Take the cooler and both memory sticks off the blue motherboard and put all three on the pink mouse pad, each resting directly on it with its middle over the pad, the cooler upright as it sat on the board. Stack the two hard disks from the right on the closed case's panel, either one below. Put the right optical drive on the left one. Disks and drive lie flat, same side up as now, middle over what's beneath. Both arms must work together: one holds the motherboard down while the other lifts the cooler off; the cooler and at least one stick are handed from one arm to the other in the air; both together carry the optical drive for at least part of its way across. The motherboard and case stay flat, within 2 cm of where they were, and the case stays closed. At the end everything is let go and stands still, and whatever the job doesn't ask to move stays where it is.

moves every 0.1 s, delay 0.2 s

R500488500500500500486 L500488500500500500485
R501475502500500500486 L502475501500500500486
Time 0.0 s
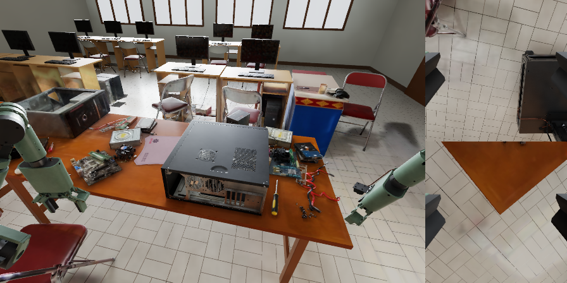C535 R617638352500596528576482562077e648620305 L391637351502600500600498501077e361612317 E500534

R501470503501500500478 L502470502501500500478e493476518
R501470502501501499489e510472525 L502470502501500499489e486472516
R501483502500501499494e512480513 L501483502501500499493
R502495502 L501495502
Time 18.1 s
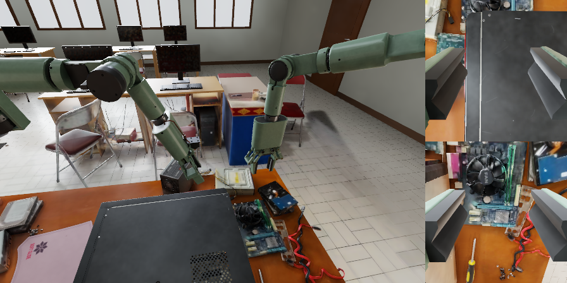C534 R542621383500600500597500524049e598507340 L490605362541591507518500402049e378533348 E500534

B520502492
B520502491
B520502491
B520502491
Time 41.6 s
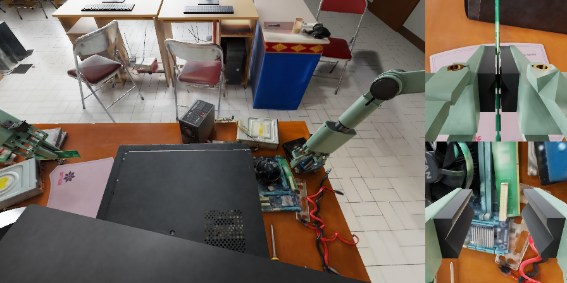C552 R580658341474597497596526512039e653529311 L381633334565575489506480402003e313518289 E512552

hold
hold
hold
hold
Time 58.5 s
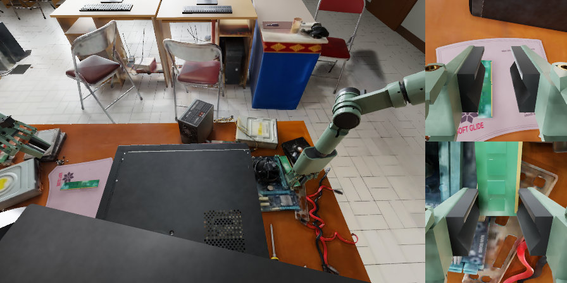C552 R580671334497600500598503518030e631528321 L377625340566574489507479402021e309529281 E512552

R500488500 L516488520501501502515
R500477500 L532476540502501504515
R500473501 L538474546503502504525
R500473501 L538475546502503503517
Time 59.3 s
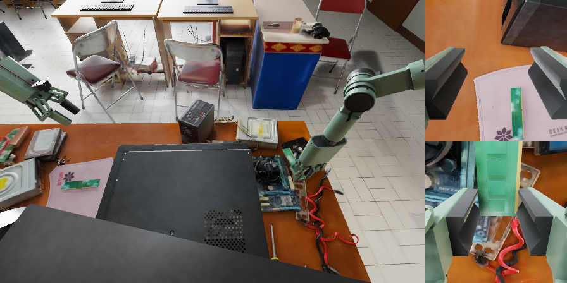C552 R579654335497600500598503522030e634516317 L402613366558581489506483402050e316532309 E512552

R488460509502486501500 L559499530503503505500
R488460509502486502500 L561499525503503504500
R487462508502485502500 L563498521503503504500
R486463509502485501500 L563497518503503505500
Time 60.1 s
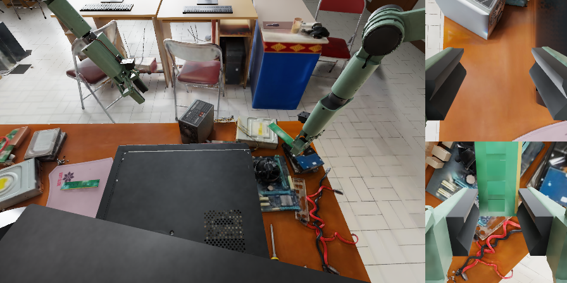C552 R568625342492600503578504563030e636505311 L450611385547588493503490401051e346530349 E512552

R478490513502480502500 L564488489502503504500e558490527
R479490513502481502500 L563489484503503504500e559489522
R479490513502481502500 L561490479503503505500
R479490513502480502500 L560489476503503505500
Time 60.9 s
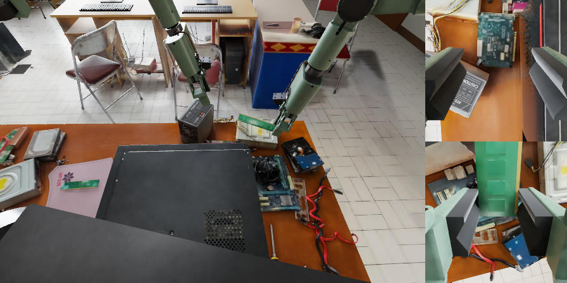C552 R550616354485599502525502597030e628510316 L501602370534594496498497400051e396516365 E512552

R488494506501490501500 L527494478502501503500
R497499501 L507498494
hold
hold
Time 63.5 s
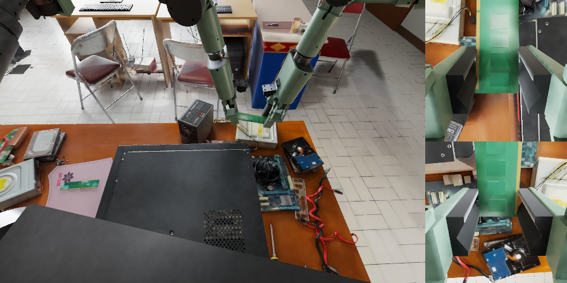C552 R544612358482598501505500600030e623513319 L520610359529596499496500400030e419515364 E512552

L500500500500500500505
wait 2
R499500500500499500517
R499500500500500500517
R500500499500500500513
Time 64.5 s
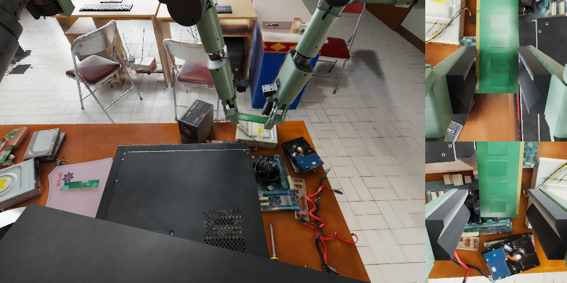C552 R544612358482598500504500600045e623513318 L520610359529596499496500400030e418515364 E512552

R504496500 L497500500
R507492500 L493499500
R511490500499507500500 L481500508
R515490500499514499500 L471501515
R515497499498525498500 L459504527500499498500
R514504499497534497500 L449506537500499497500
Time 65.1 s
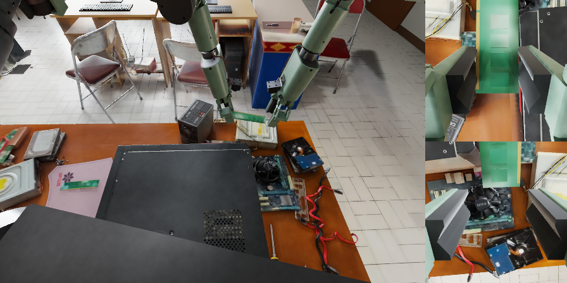C552 R547609358482598501512501599045e625511317 L515610361529596499496500400030e413516365 E512552

R514506499497535496500 L444507538499498498500
R514506499497536497500 L442505536499497498500
R513507499497536497500 L438503530500497498500
R514507499497535497500 L436502525500498498500
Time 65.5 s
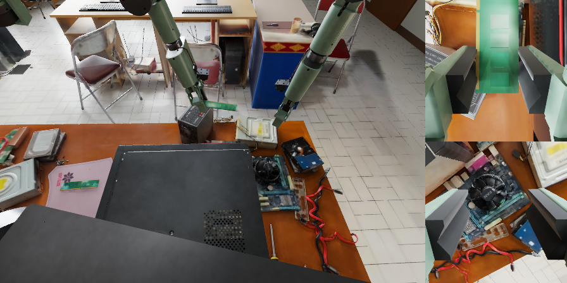C552 R554610357489599503560504580045e625506315 L493612377532595499497500400030e390521366 E512552

R513506499497535497500 L435500522500498498500
R514506499497536496500 L434500518499497498500
R512507497497536497500 L433500511499498498500
R511507498497536498500 L432500506500498498500
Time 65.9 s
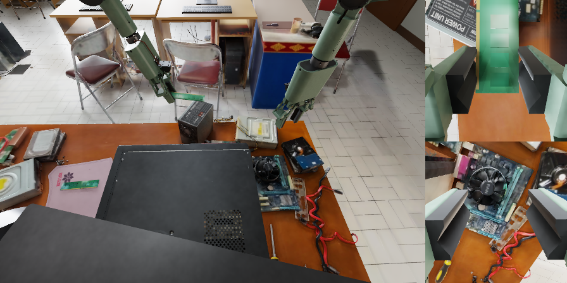C552 R560614356496600502596503528045e623502314 L462612388536593500499500400030e361526357 E512552

R506509496497536498500 L433501501500497498500
R501510494499536499500 L432501498500497497500
R497511493500536500507 L432500491500498497500
R496511493500535500507 L433500486499498498500
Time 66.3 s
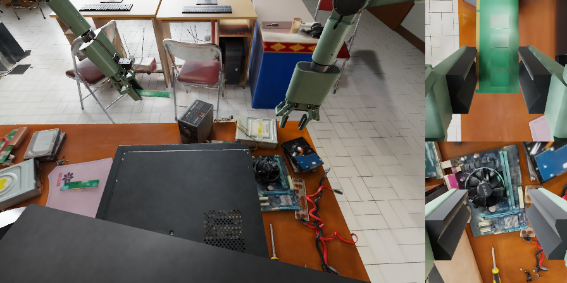C552 R563618355500600500595500470045e619501314 L433613389539592501501501400030e339529342 E512552

R496511493500535500509 L435500481499498498500
R495511493500536500506 L436500477500497498500
R495511493500536500507 L439501471500497498500
R496511493500536500505 L441501467500497497500
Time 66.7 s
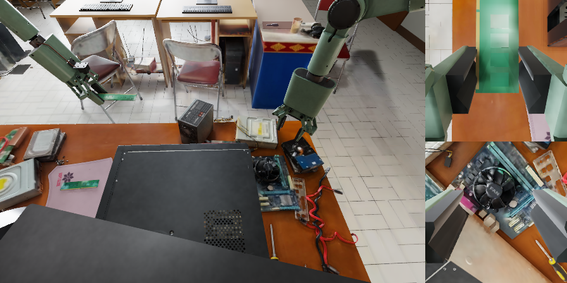C552 R561622352500600500564500423053e615499314 L405613381542591502503500400030e321532320 E512552

R496513493500534500507 L448510466500498498500
R496515493500533500505 L454521465499498498500
R497529496500522500505 L460532464499498498500
R499543498500511500500 L466539465500498498500e495490459
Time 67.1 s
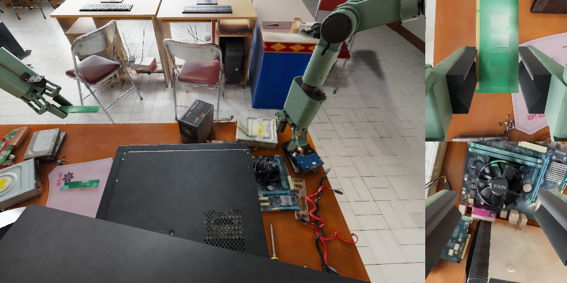C552 R559628349500600500513500401059e610499314 L382617367545589502505500400030e311533297 E512552

R500554498500505500500 L467541464e497489464
R500559498 L466542463499497499500
R500535498 L482524480
R500509498 L495506495
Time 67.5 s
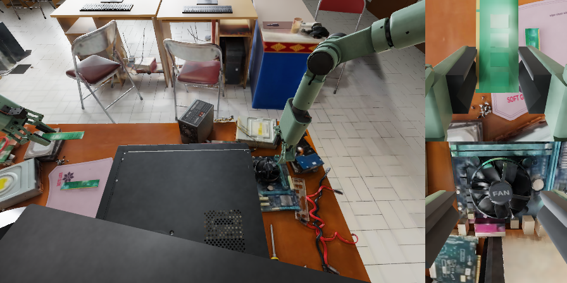C552 R559649348500600500503500400060e605507318 L367634352547588503507500400030e309531282 E512552

hold
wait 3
L500521500500500503500
L501542499499500505500
L501549497499501506500
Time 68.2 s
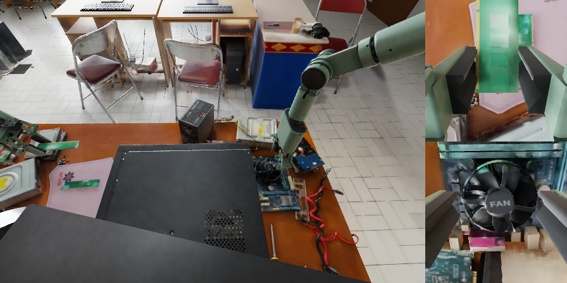C552 R559652348500600500504500400060e604511320 L366639351546589504509500400030e309531282 E512552

L500550499499501506500
L500547499499500506500
L501545498500500505500
L500533499500501503500
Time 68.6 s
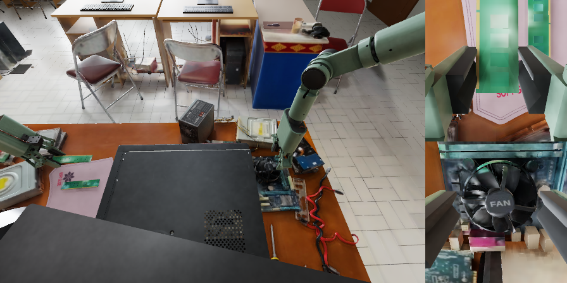C552 R559652348500600500504500400060e604511320 L366660351537593503509500400030e311531294 E512552

L500521498
L501514500
L500510500
L500506500
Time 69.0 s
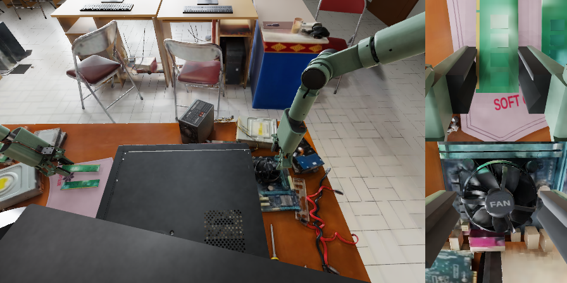C552 R559652348500600500504500400060e604511320 L366671350535594502508499400030e313532304 E512552

L500503500
hold
hold
L500500500500500501514
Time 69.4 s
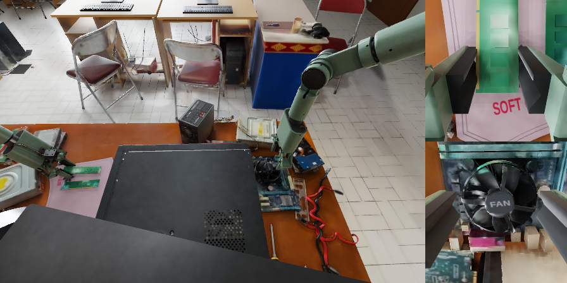C552 R559652348500600500504500400060e604511320 L366673349535594502508499400030e313533306 E512552

L500500500500500501511
L499500500500500500508
hold
hold
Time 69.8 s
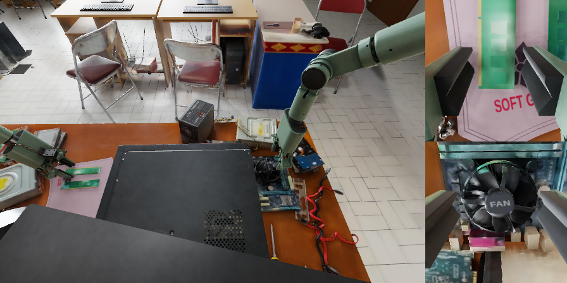C552 R559652348500600500504500400060e604511320 L366673350534594502508499400039e314533306 E512552

hold
hold
hold
hold
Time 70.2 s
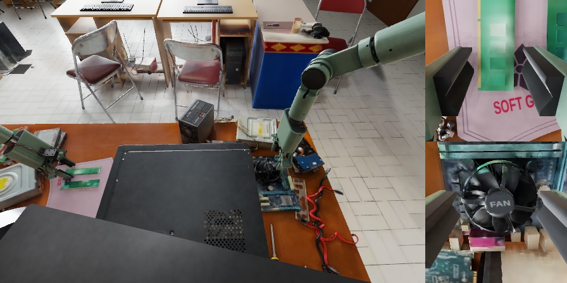C552 R559652348500600500504500400060e604511320 L366673350534594502508499400039e313532304 E512552

hold
L500484500
L500469500
L499453500
L497443500
L497438500
L497437500
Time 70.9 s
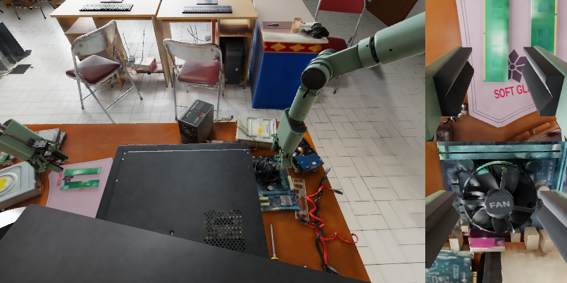C552 R559652348500600500504500400060e604511320 L365654350534594502508499400039e311530292 E512552

L500439503
L503441505
L519455519502500500486e501498510
L535469532502500500486e503500534
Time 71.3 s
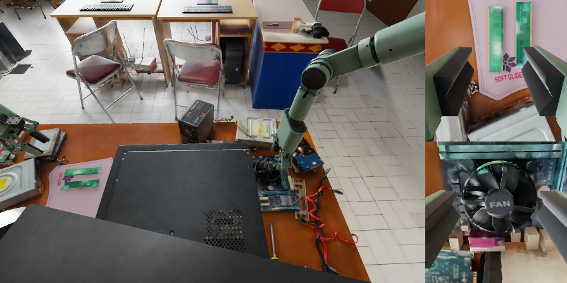C552 R559652348500600500504500400060e604511320 L366628350534594502508499400039e310529283 E512552

L544477538502501500475
L549481542502502500486
L553484540502502500481
L555487536502501500491
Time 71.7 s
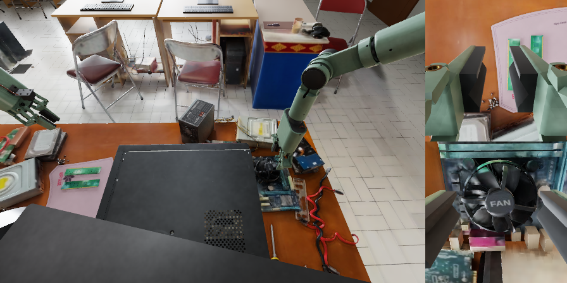C552 R559652348500600500504500400060e604511320 L383616366534594505509502400009e313530298 E512552

L560493529503501500500
L565498524503501500500
L565499521
L567500519502502501500
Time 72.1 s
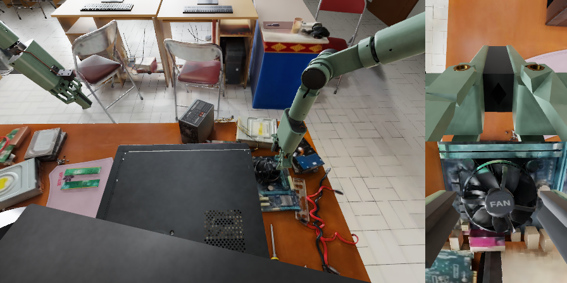C552 R559652348500600500504500400060e604511320 L405613378534594507509504401000e320533319 E512552

L568500512503502501500
L569500506503502500500
L568499501
L570499498502501500500e553507542
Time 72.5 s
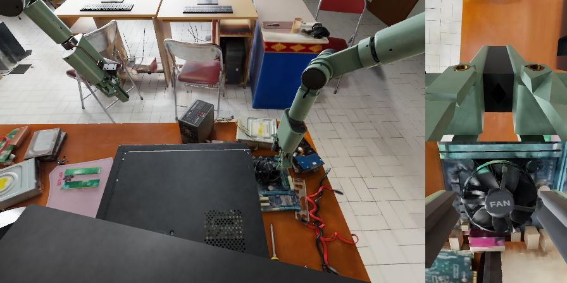C552 R559652348500600500504500400060e604511320 L437613385533594511509508401000e339534344 E512552

L569500493503501500500e555507539
L567501487503501501500
L566500480503501501500
L565500475503502500500
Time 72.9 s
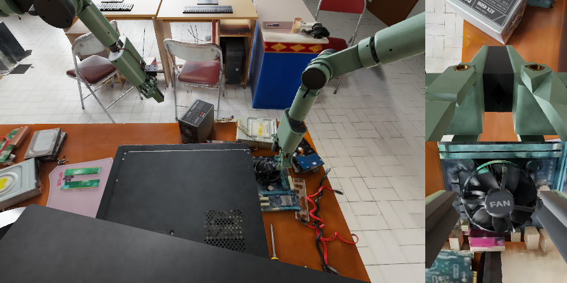C552 R559652348500600500504500400060e604511320 L467613382533593514510511401000e362535360 E512552

L563500471502502500500
L561500469502501500500
L557500462503501501500
L554500455503502501500
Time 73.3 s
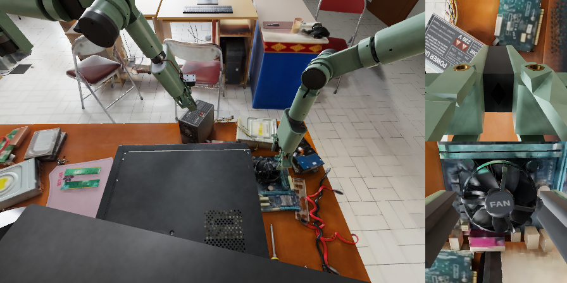C552 R559652348500600500504500400060e604511320 L494613370533593517509514401000e389533368 E512552

L550499453503502500500e568501499
L549500451e569502494
L542503447502501500500
L535505444503501501500
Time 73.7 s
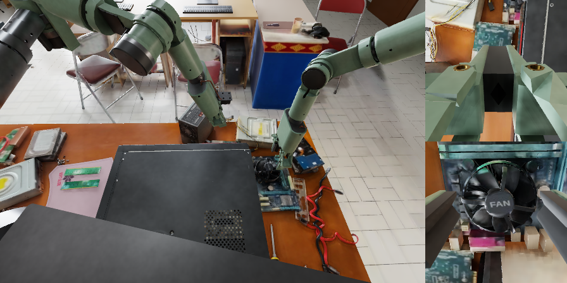C552 R559652348500600500504500400060e604511320 L515613350533592520509518402000e418531367 E512552

L530506443503502501500
L529506442503501500500
L533514453
L537522465
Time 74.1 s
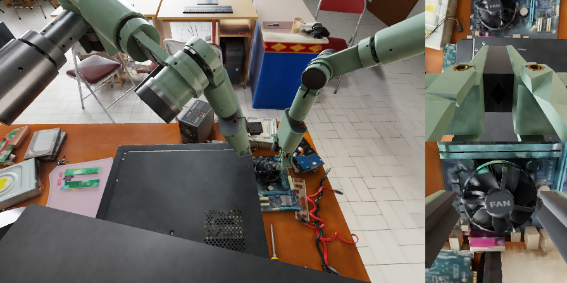C552 R559652348500600500504500400060e604511320 L529615326532592524510522403000e444531359 E512552

L542533478
L545541488
L535548493
L523553494
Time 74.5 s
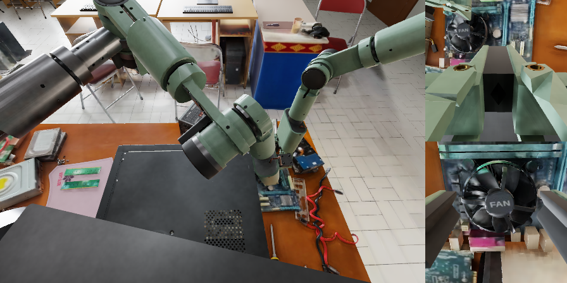C552 R559652348500600500504500400060e604511320 L547628317532591525509523403000e463538349 E512552

L511559495
L502564496
L499538498
L499510499
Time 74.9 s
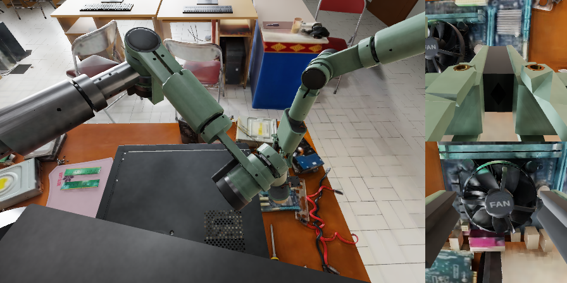C552 R559652348500600500504500400060e604511320 L553653316532591525509523403000e469551344 E512552

hold
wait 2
L507513503
L514527506500501500500
L514530506
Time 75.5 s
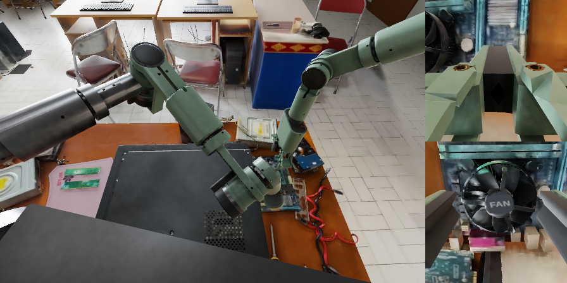C552 R559652348500600500504500400060e604511320 L554657316533591525509523403000e470557342 E512552

L512528505
L507521503
L503514501
L501509500
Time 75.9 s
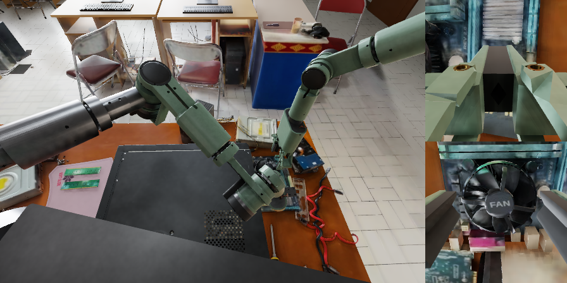C552 R559652348500600500504500400060e604511320 L559669319532591525509523403000e472564340 E512552

L500507499
L500506500
L500505500
L500503500e498508499
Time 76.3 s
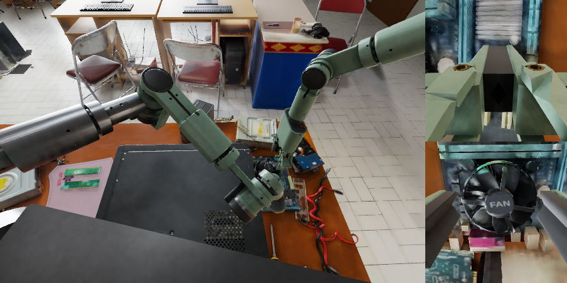C552 R559652348500600500504500400060e604511320 L559672318532591524508523403000e472566339 E512552

Le498507500
hold
hold
hold
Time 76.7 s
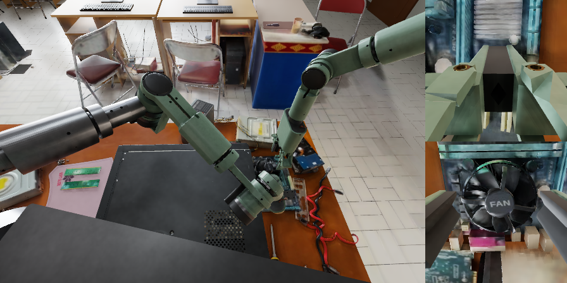C552 R559652348500600500504500400060e603512320 L559672318533591524508523403000e472568338 E512552

hold
L500501500
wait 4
R487508499
R474516497500499500500
R469519496
R470519496
R474520496
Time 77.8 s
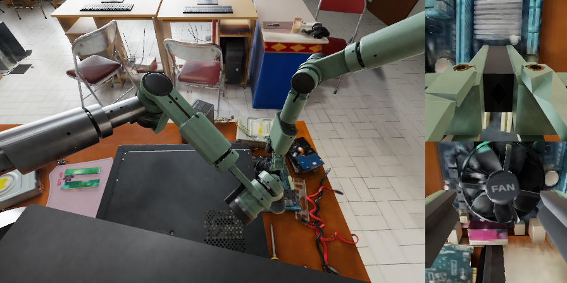C552 R551657348500600500504500400060e597516321 L560672318533591524508523403000e472568338 E512552

R479520496499499500500
R490520498
R500520499
R504517499
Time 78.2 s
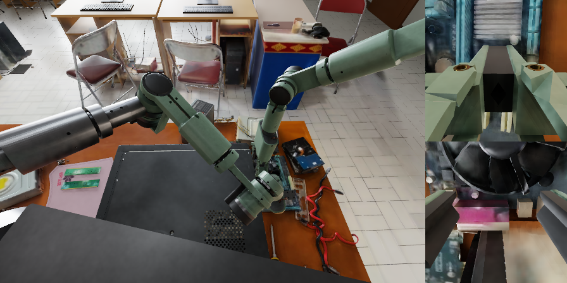C552 R542665347500600499505500400060e589524323 L560672318533591524508523403000e472568338 E512552

R506513500
R508511500e510511504
R509511501e512511504
R507499501
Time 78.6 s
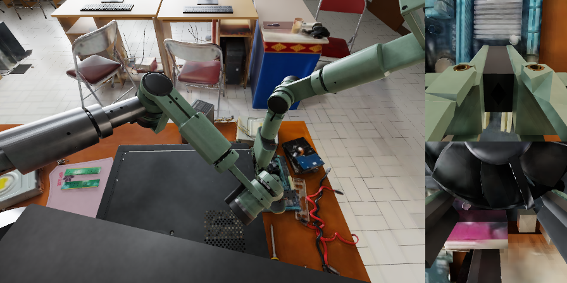C552 R545671347500600500505500400060e590528324 L560672318533591524508523403000e472568338 E512552

R504487499
R504483500
R506483501
R508484501
